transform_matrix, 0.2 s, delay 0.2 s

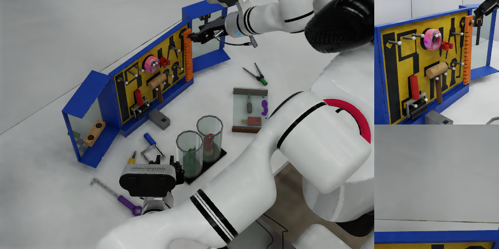R 479 -69 230, 76 3 -64, 5 -100 1, 30. L 302 211 150, 62 -66 -42, -73 -69 0, 22. Camera -146 582 1050, 43 -42 -80, -70 -72 0
right matrix: 0.644 0.047 0.764 0.479 0.040 -0.999 0.028 -0.069 0.764 0.013 -0.645 0.230; gripper: 0.030
left matrix: 0.293 -0.726 0.623 0.302 -0.306 -0.688 -0.658 0.211 0.906 0.002 -0.423 0.150; gripper: 0.022

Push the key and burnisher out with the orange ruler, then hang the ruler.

right matrix: 0.644 0.050 0.763 0.505 0.041 -0.999 0.031 -0.067 0.764 0.011 -0.645 0.211; gripper: 0.031
left matrix: 0.293 -0.725 0.623 0.302 -0.305 -0.689 -0.658 0.211 0.906 0.002 -0.423 0.150; gripper: 0.023
